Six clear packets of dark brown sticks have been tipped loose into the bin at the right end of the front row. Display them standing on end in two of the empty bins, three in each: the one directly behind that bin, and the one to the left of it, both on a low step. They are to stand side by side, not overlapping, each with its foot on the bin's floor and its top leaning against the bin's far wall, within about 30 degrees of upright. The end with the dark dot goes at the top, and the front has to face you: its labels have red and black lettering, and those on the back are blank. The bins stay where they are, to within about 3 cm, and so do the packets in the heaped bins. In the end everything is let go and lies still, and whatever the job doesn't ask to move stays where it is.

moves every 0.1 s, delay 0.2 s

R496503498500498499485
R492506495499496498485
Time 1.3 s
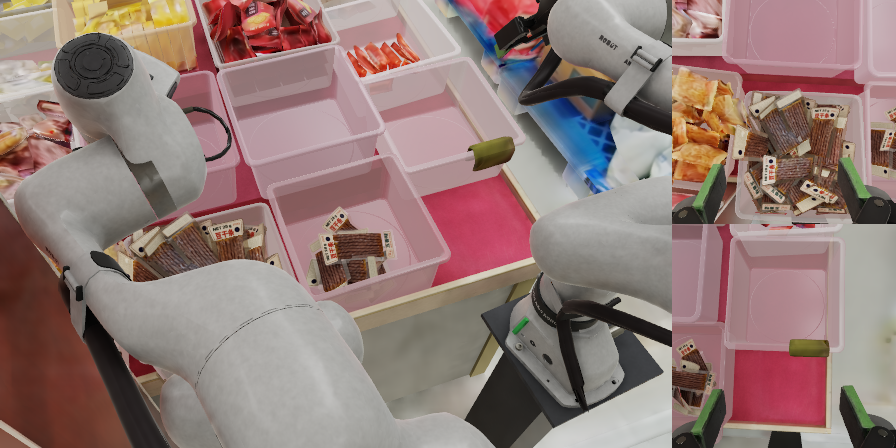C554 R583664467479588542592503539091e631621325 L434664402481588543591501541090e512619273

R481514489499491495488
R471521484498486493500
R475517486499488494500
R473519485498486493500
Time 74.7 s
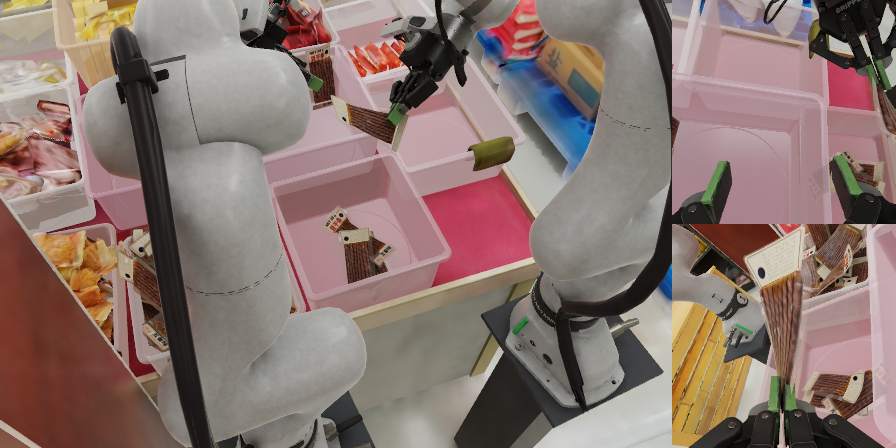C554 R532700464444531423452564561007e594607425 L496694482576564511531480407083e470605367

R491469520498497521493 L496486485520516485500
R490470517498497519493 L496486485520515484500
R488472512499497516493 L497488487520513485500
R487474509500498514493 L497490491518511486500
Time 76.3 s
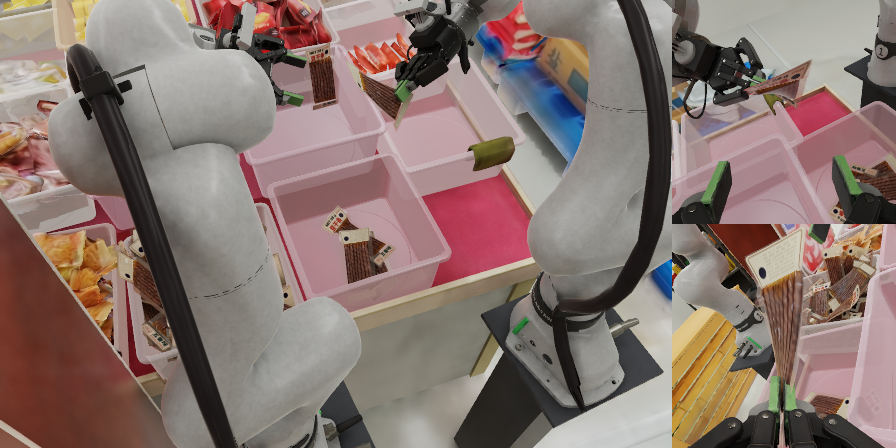C554 R534696472441518421441557557007e595613434 L493684469593536502496517402083e463606366

R489481501500498508493 L498500507503498496500
R493488501500499505493 L498500507503498496500
R497495501 L498501506502499497500
R499499500 L498502504
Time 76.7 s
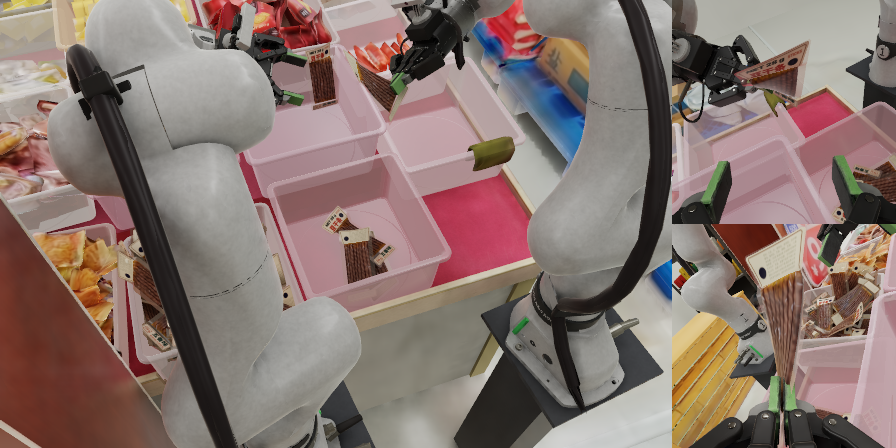C554 R531690472441514420436552556007e595614435 L493684470594534504497519402083e462607366

L499501503
L500499502
L500498502
L500498502
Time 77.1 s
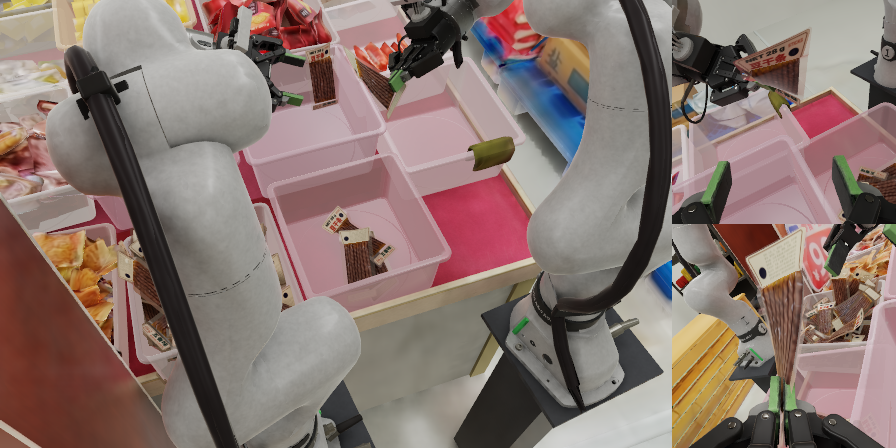C554 R531690472441513420435552556007e595614435 L493685470595532504498520402083e462607367

L499498502
hold
hold
hold
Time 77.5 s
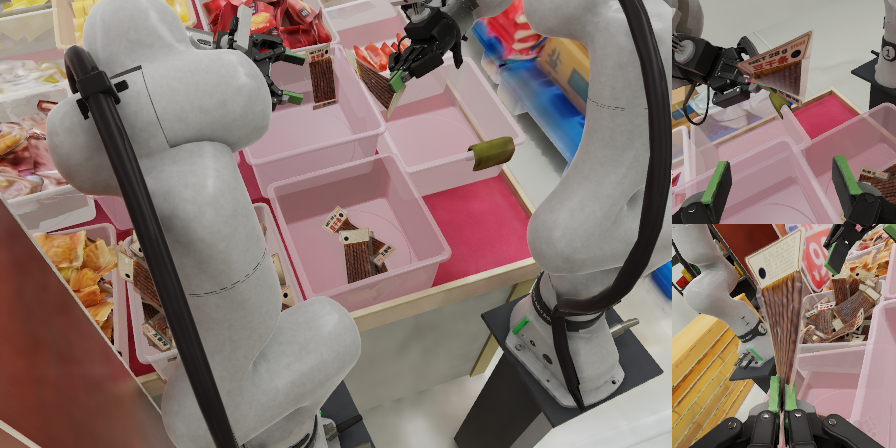C554 R531690472441513420435552556007e595614435 L493684470595532504498521402083e461607367

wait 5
L505500499
L511500498498499501500
L525499498496498501500
L537498497495497501500
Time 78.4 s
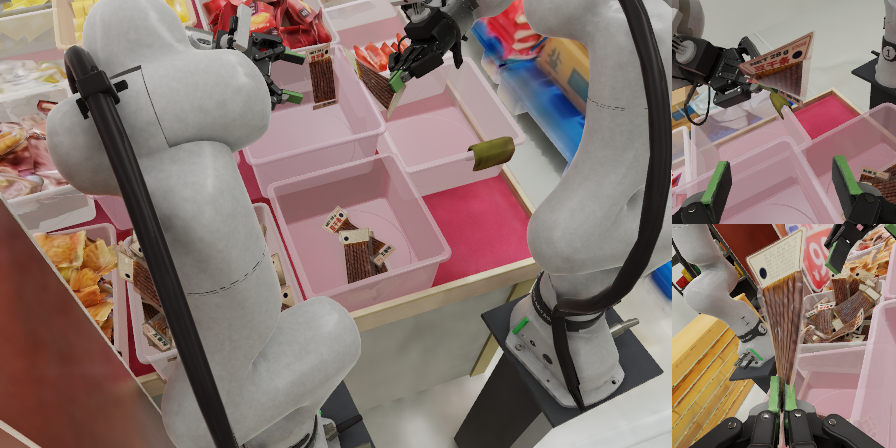C554 R531690472441513420435552556007e595614435 L494684471595532504497520402083e462608367

L547498497495496501500
L551498496495495502500
L543499495495494502500
L541499493496494503500
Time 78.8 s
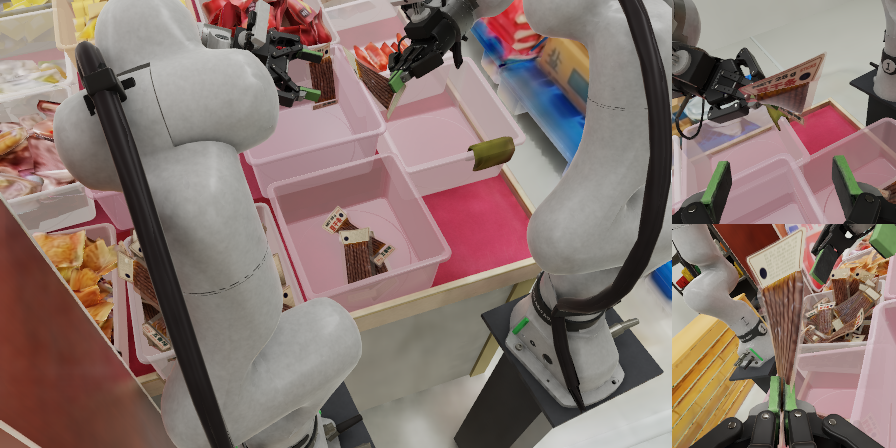C554 R531690472441513420435552556007e595614435 L507683471595530501497515401083e465606367

L539500493496494503500
L535501493497494503500
L531501494498495503500
L521502495499495503500
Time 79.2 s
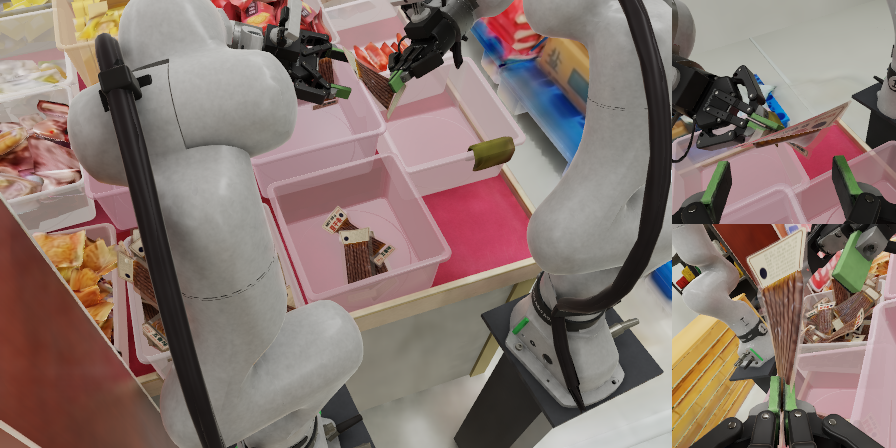C554 R531690472441513420435552556007e595614435 L519681470595530501498511401083e469605365

L514503496500495503500
L507503497500495503500
L503504497500495503500
L501504497500495503460
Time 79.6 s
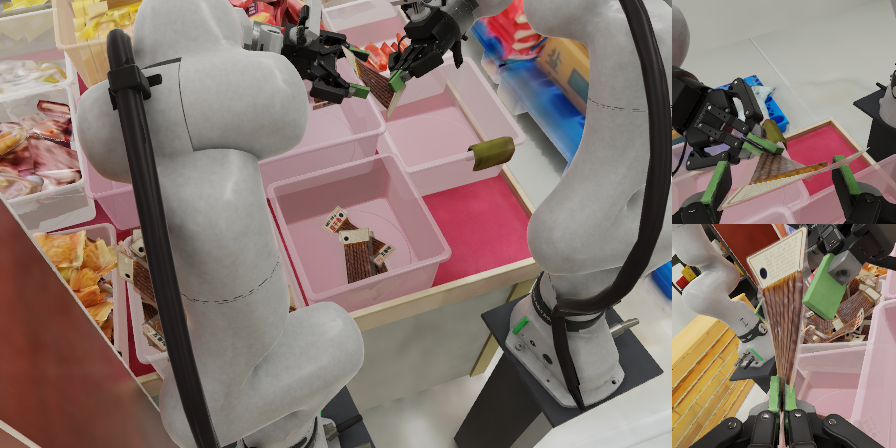C554 R531690472441513420435552556007e595614435 L523681470595530502498511401083e471604364

L501504497500496503460
L501503497500496503460
L501503497500496503460
L501502499500496503460
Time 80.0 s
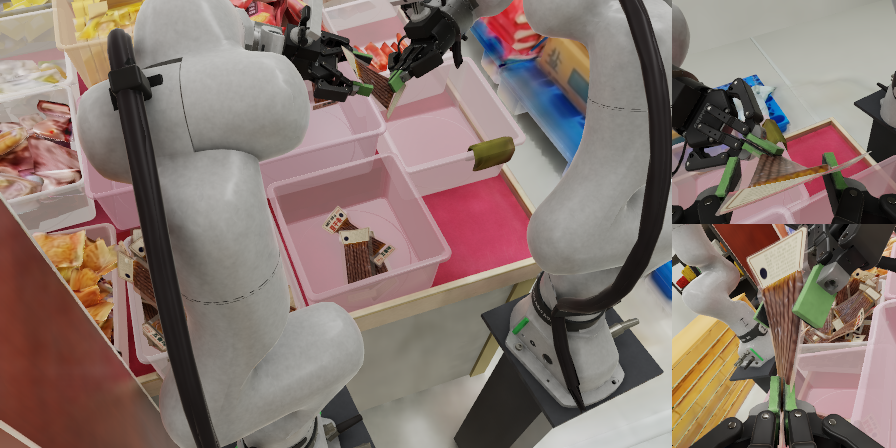C554 R531690473441513420436552556007e595614435 L523681469595530502499510401059e471603364

R499500498 L501502500500497502460
L501502501500498501460
L501503501500499501460
L501502502500499500460
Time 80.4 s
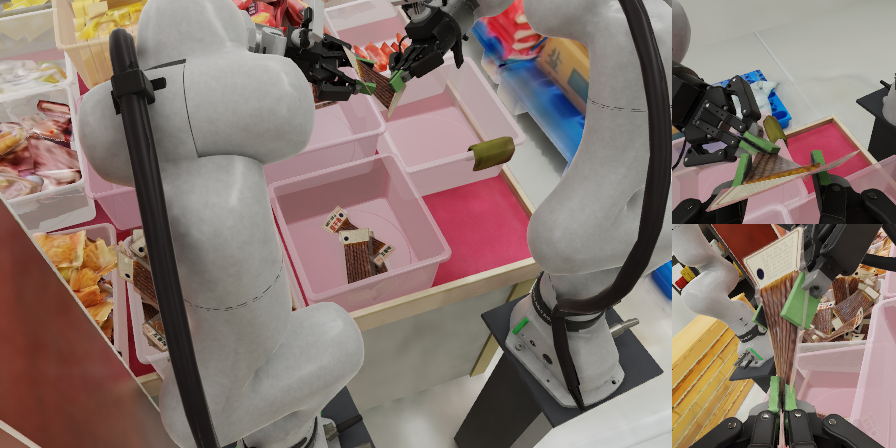C554 R531690473441513420436552556007e595614435 L523681469595532505502511401051e472602362

L501502502
L501502502
L501502502
L501502502
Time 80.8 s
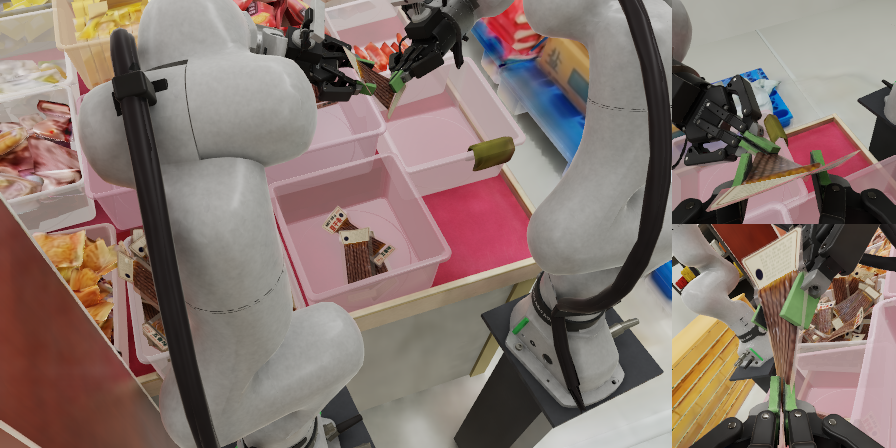C554 R531691472441513420436552556007e595614435 L523681469594533506502511401051e473602361

L501502502
R499499500501500500540 L501502502
R500499500501500500540 L501502502
R500499500501500500540 L501502502
R502500502500500500540
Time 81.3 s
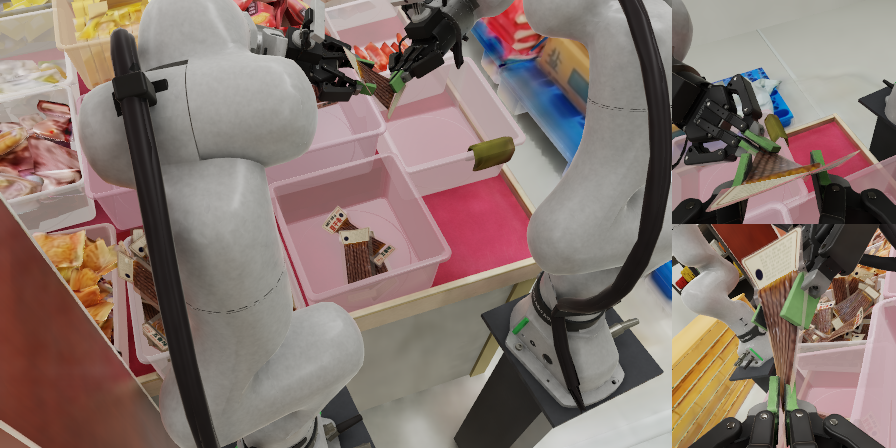C554 R531690472441513420436552556019e595614435 L524682469594533507503511401051e473601361

R507502508500501500540 L497498501498501500490
R510503513500501500532 L494497501497500501490
R515504517500501497522 L489495501492498504490
R519505522499501495512 L485494502489496508490
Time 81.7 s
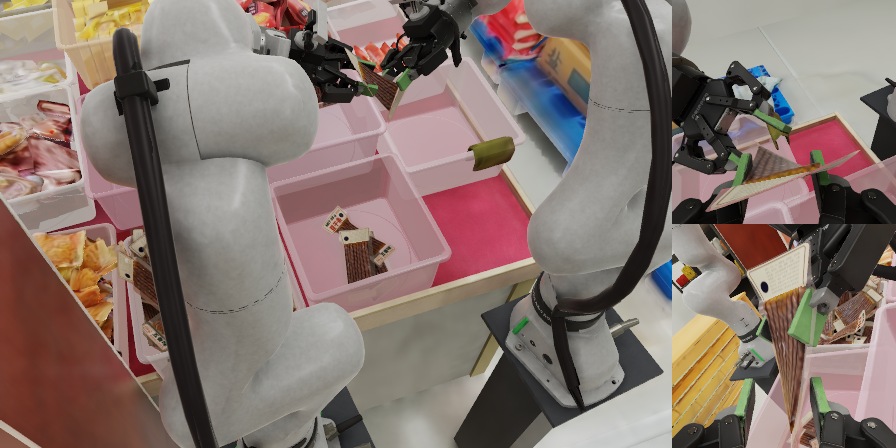C554 R530689472441514420435551556058e595613434 L524683469594534507504509401051e473601361

R520509518499501489508 L480494502485494512490
R519514512499501484506 L476493502483493515490
R513519501499501479500 L475496504481491516490
R507523492499502475500 L475499506481489516490
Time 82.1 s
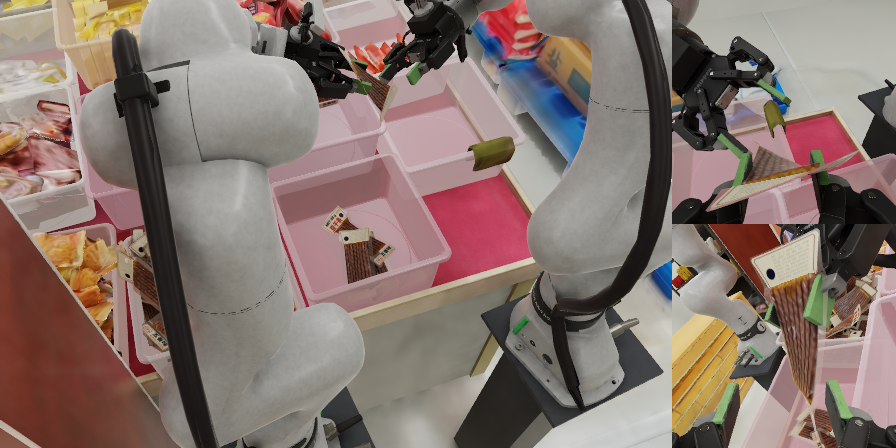C554 R534689474441517421440556557076e596612433 L519683470590542508511496401051e474601359

R502524483500503472500 L475505508481488516490
R501525478500505471500 L476510510481488516490
R502524475501506471500 L476513512481487516490
R504524475501507471500 L476514513482486515490
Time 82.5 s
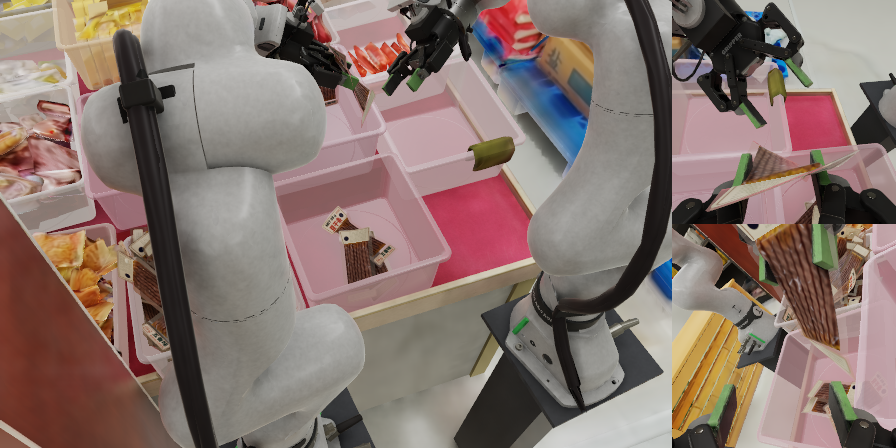C554 R533695470445530422456569557076e595609429 L512684473582557510526480406051e475600357

R505523475502508471500 L475514515483485515490
R505523476502509471500 L475515515484484515490
R505523476502510472500 L475516516484483514490
R505523477502511472500 L475517517485483514490
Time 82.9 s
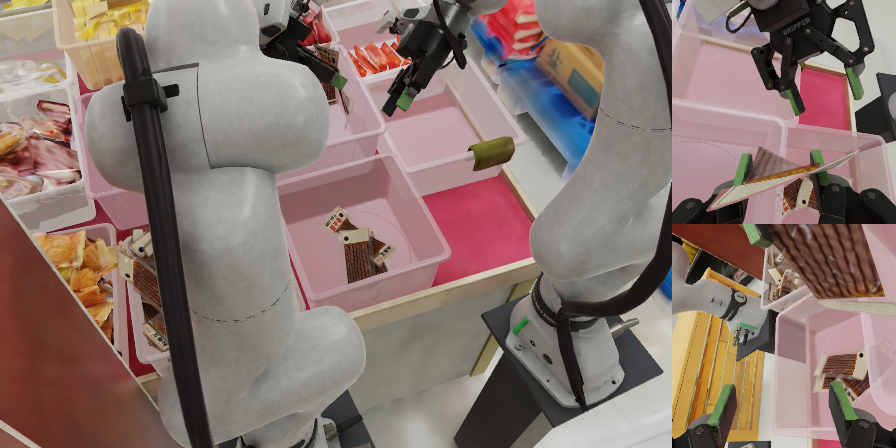C554 R531702461452547426483578560076e594603418 L505690477568572513548468418051e476600358

R505523477503511473500 L475517518486482514490
R504523478503512473500 L474518518486481514490
R504523478504512473500 L474518518487481514490
R503522478504512473500 L474517518488480513490
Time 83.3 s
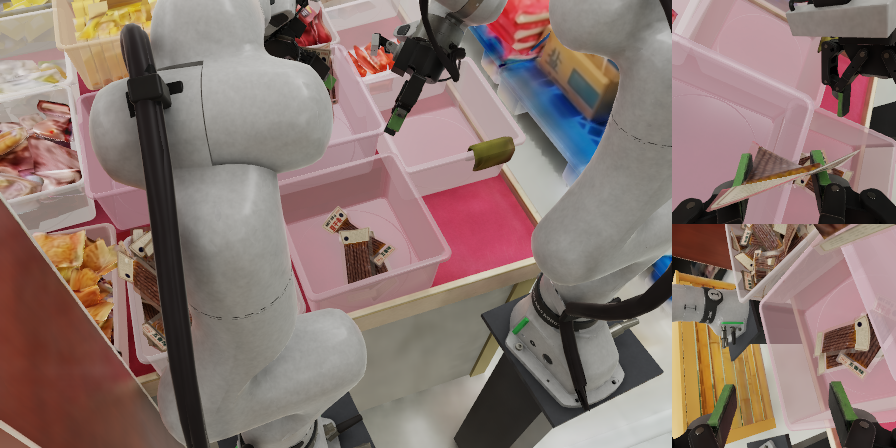C554 R530707454458558431507578562076e595599410 L499694480557581514566466433051e477600359

R503522478504513474500 L474517519489480513490
R502522478505514475500 L474517519490479513490
R502522479505515475500 L474518519491479514490
R501522480506515475500 L474518519492478514490
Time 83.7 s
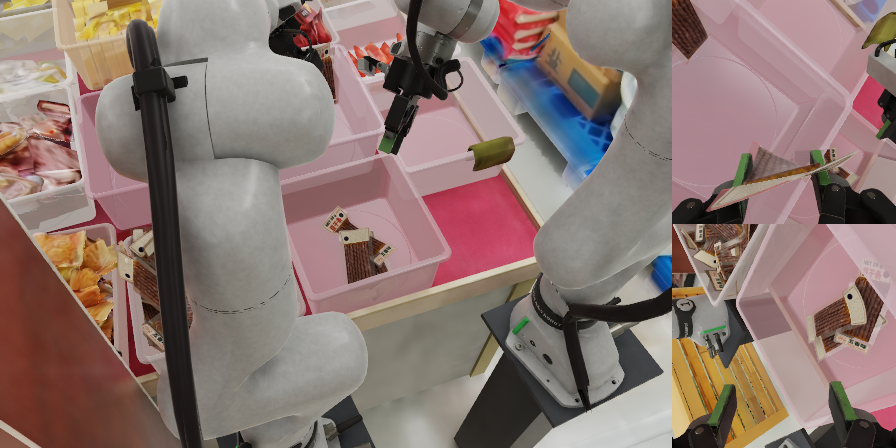C554 R529713446466570438533571562076e596596401 L492699485542589516583469454051e477601362

R499522483506515476500 L474518519493478513490
R497523485507515476500 L473517519494478513490
R495523487507516477500 L472517519495477513490
R494524488507516478500 L472518519496477513490
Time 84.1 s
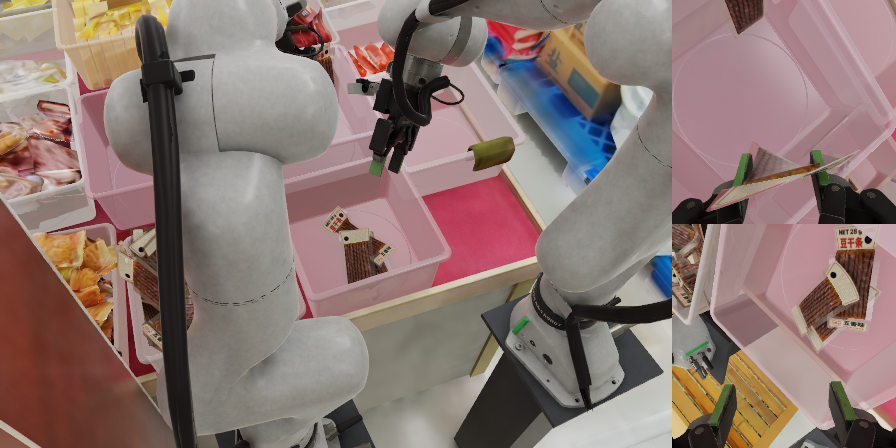C554 R527720438477582447559555559076e597595394 L484705489524595518596479481051e478603365

R493524488508517478500 L472518519497477513490
R492524489508517479500 L472518520498477513490
R491524489509518479500 L472518520499476513490
R490524490509518480500 L471518521500476513490
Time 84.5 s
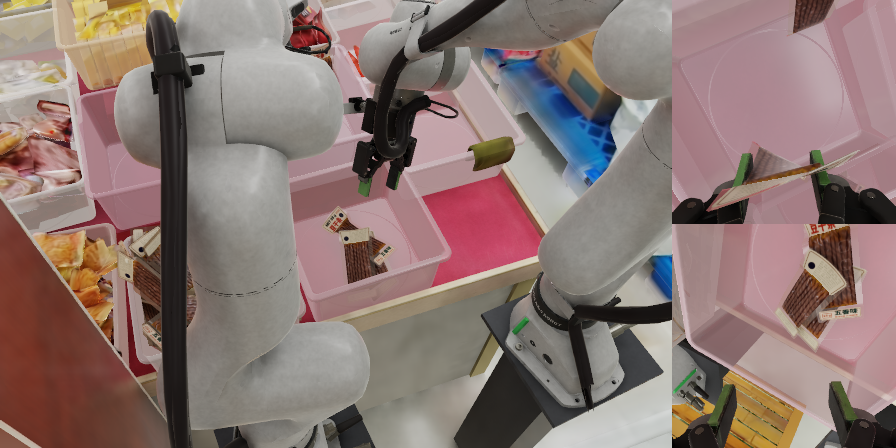C554 R524726433486588455576539552076e596594392 L478709493510598520599489504050e480605368

R490525490510518481500 L472518521501476513490
R489526490510518481500 L472518521502476513490
R488527490510518482500 L474518521503477514490
R487528490509518483500 L476519522504477514490
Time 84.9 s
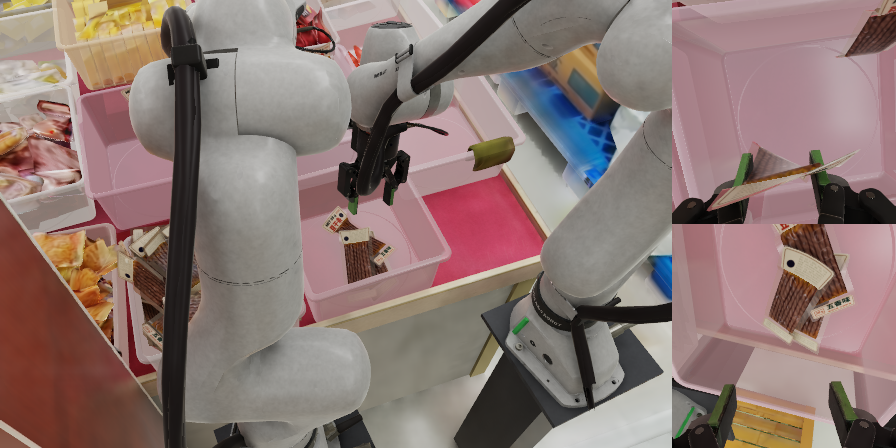C554 R521732427498595468591516539076e593595390 L471715497492597521594501533050e483608373

R486529490510518483500 L477519522505477513490
R485530491510518484500 L478520523506478513490
R485529492510517485500 L478521524506482512490
R484526494508516488500 L479520523505486510490
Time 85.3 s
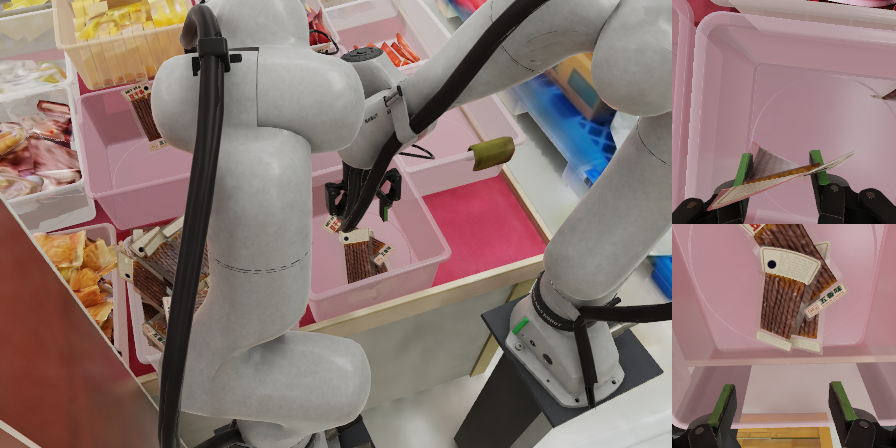C554 R519737423507597477597499526076e590595391 L468720501478595522584508553050e486612378

R485522497506513490500 L481517521504490508490
R486519500505510492500 L481514519502494507490
R488516501504508494500 L482511517501497506490
R489515502503507495500 L484509516500499505490
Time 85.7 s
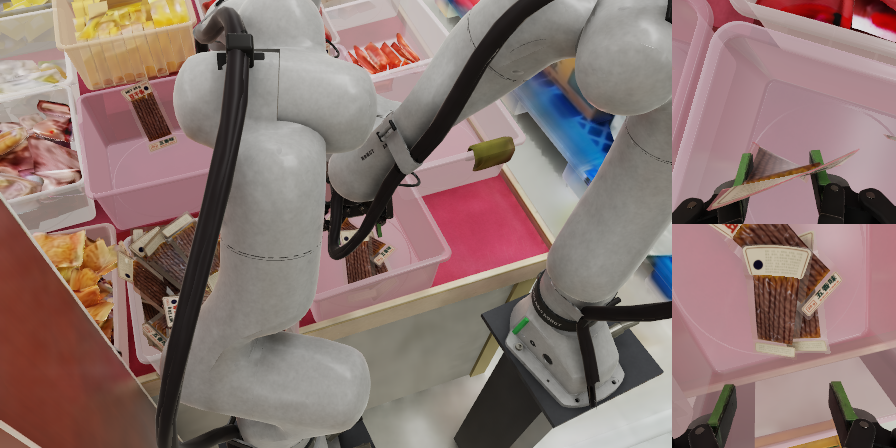C554 R516742419515598485598487512076e585597393 L465726505469592523576510564050e489616383

R490514502503506495500 L485508515500499505490
R491513503502505495500 L486507513500500504490
R490513502502505496500 L486507512500500504490
R491513502502505496500 L486508512500500504490
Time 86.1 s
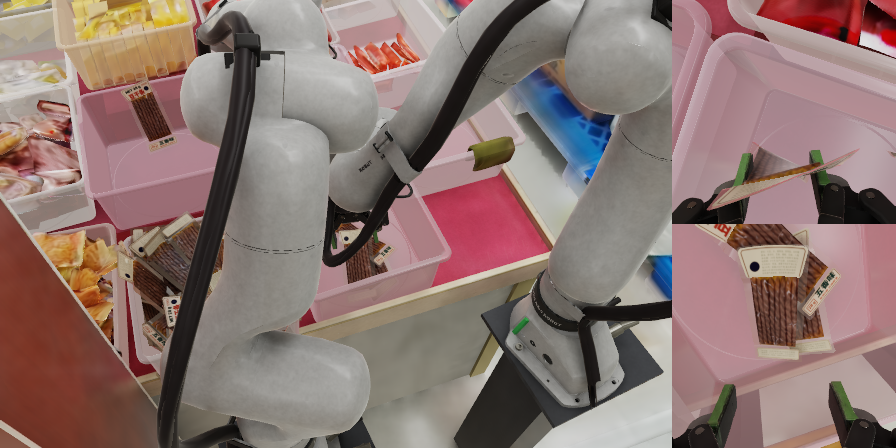C554 R515744418517598487598483507076e583597394 L463728508468592523575510566050e490619385

R492512503501504496500 L487506511500501504490
R493511504501503497500 L488505509499501503490
R493510505500502497500 L488503507499501503490
R494509505500502498500 L488502506499501503490
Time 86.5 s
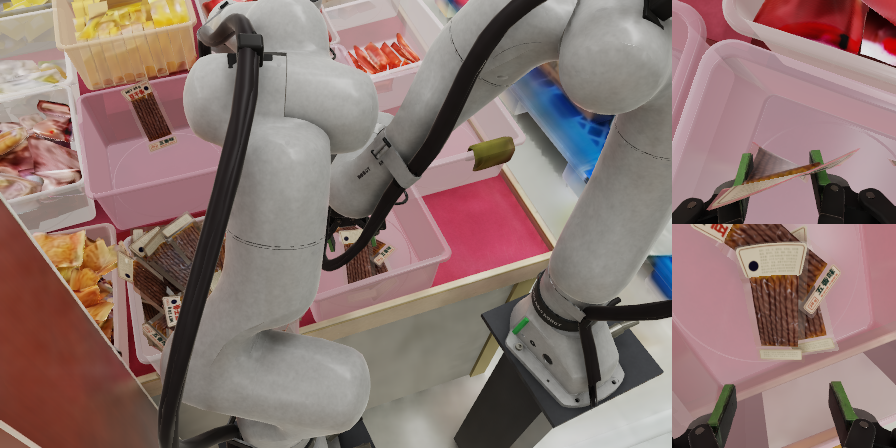C554 R514745418519598489598482503076e582598394 L463729509467592523574510566050e490620387

R494509505 L488501505499501503490
R495509505 L488501505499501503490
R495508505 L490501504499501503490
R497506504 L493502503
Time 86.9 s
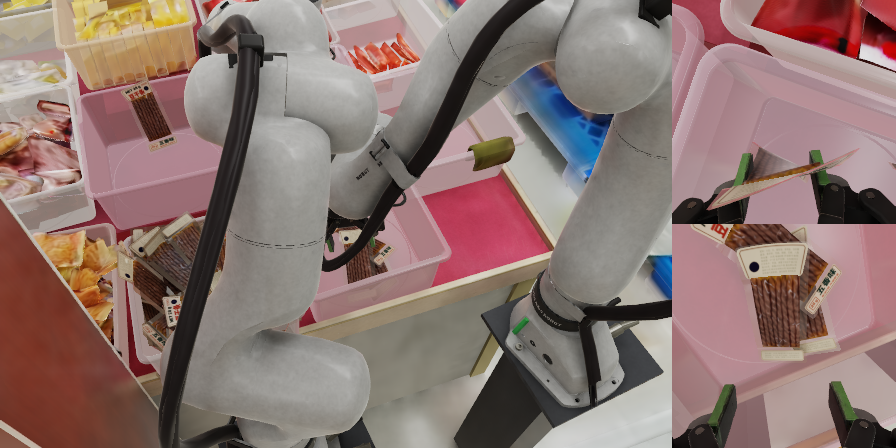C554 R513746418519597489598481502076e580599396 L461729510466591523575511566050e490621388

R499504504 L497501501
R500501503
R501499501
R501497500 L501499497
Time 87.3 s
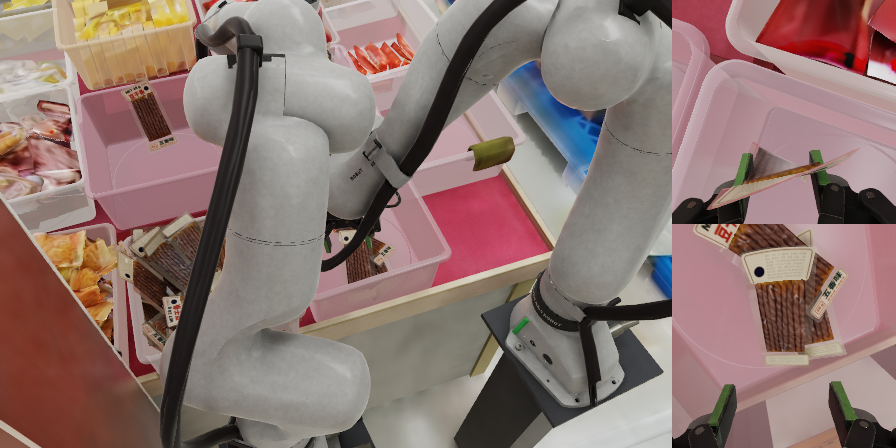C554 R512748419520597488598480501076e578600397 L460730511465591523575512565050e489622388

R502497499 L501499497
R502497499 L501499497
R502497499 L501500498
R502497499 L501500498
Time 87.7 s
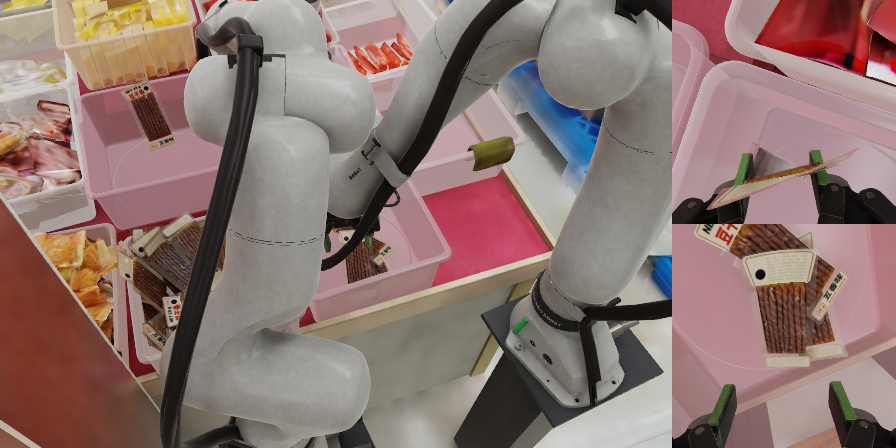C554 R512748419520597488598480501076e578600398 L460730511464591523575513565050e489622389

R502497499
R502497499
R503497499
R503498499
R503499499
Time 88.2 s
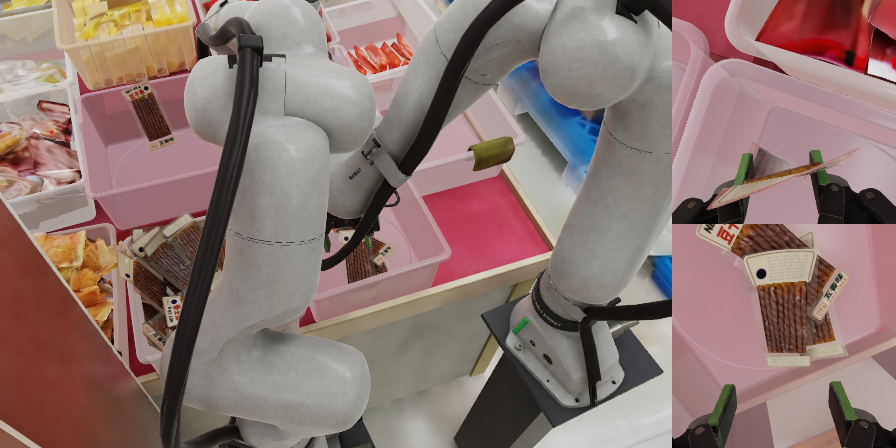C554 R512747419520597488598480501076e578600398 L460730511464591522575513565050e489622389

R503500499
R502500499
hold
hold
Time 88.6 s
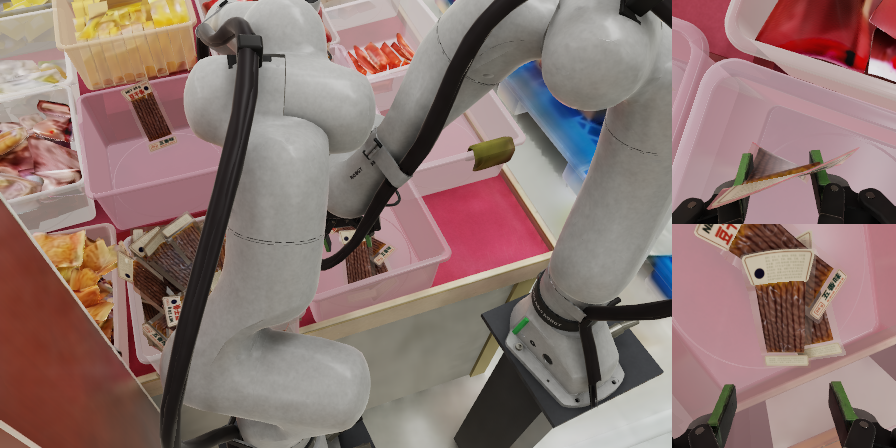C554 R513747419520597489598480502076e579600397 L460730511465591522575513565050e489622389

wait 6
R501505500499500499500 L500501499
R502510501499500498500 L499502500
R504524502499501496500 L498503502
R505536503498501494500 L497505504
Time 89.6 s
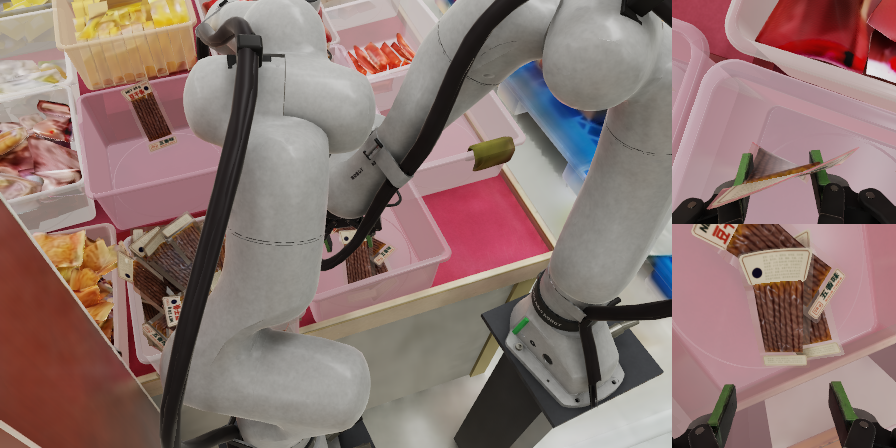C554 R513747419521597488598479501076e578600398 L460730511465591523575513565050e489622388

R505547503498501493500 L496507506
R502551503498501494500 L495509508
R497546504498501496500 L495509509
R494541503 L495510510
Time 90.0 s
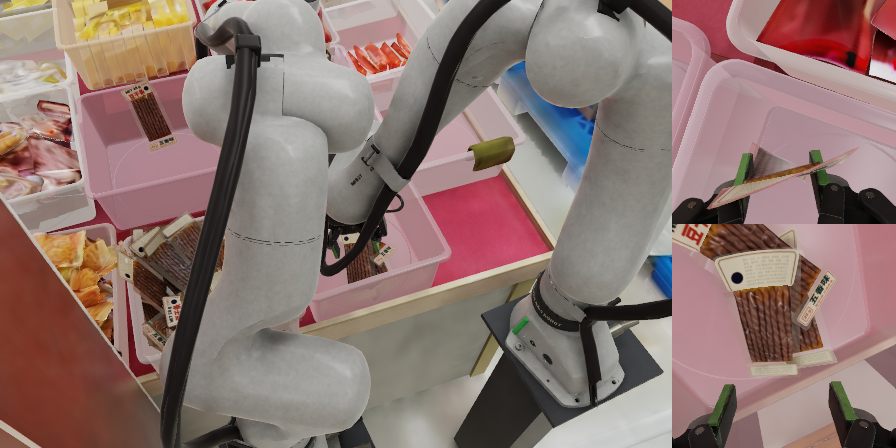C554 R518755419528595487596472501076e574603401 L459730511465591522575513566050e489622389

R493535503 L495511510
R493531502 L496511511
R493526502 L496510511
R494523502 L496509512
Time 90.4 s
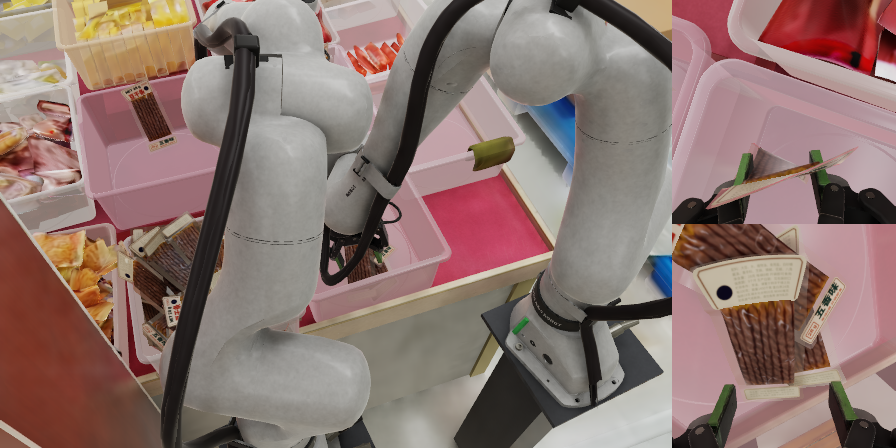C554 R519765419530594485595470501076e567608406 L459731511465591522574513566050e489623389

R494520502 L496509512
R494519502 L497508511
R494519502 L497508511
R493517502 L497508511
